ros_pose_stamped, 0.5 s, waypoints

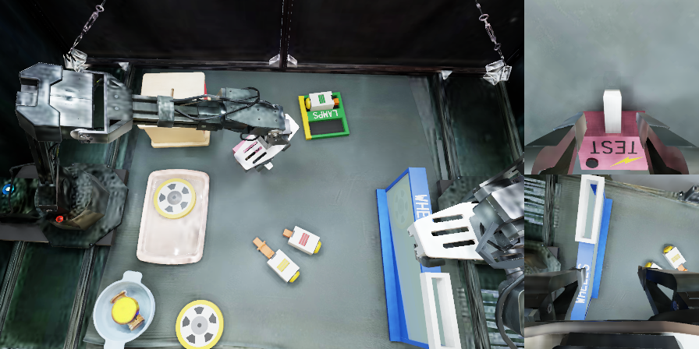R -125 -218 311, -17 -3 -98, -17 99 0, 57. L 122 39 53, 14 9 -99, -69 73 -3, 43. Camera -201 28 784, 36 2 -93, 4 -100 -1
right_pose: {position: {x: -0.1247, y: -0.2179, z: 0.3111}, orientation: {x: 0.083, y: -0.993, z: 0.007, w: 0.088}}
right_gripper: {position: 0.0568}
left_pose: {position: {x: 0.1225, y: 0.0392, z: 0.0534}, orientation: {x: -0.369, y: 0.926, z: 0.018, w: 0.080}}
left_gripper: {position: 0.0433}

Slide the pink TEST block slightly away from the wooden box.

right_pose: {position: {x: -0.1159, y: -0.1916, z: 0.2729}, orientation: {x: 0.171, y: -0.983, z: -0.005, w: 0.061}}
right_gripper: {position: 0.0571}
left_pose: {position: {x: 0.1223, y: 0.0404, z: 0.0342}, orientation: {x: -0.374, y: 0.923, z: 0.028, w: 0.082}}
left_gripper: {position: 0.0428}
